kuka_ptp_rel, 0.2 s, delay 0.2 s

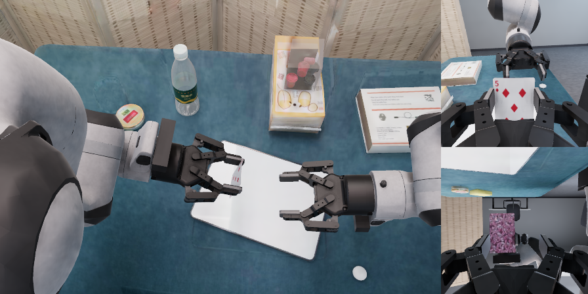R joints -14 16 4 -145 75 97 -25, 389 -77 159, -3 98 -18, -100 -3 0, 66. L joints -30 13 31 -145 -87 96 113, 412 24 179, 0 -97 -23, -100 0 -3, 49. Camera 90 18 832, 50 5 -86, 10 -99 0

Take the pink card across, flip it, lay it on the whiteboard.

R: PTP_REL {A1 0.36, A2 -5.86, A3 -0.73, A4 -3.57, A5 -4.10, A6 6.17, A7 2.98}
R: GRIP(66.4)
L: PTP_REL {A1 -2.64, A2 -1.07, A3 -0.96, A4 1.14, A5 3.34, A6 8.40, A7 -3.32}
L: GRIP(9.4)
